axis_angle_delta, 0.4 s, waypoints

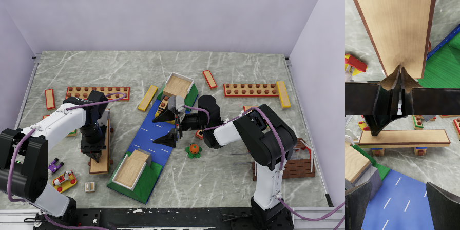R 279 32 114, -3 100 -8, 100 3 0, 78. L 204 228 60, -1 -2 -100, -1 -100 2, 0. Camera -189 9 974, 52 -4 -85, -2 -100 3

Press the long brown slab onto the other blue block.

right position: 0.0 0.0 0.0; rotation: -0.43 -0.69 -0.58 0.3
left position: 0.4 -0.2 2.2; rotation: -0.20 -0.55 -0.81 2.5
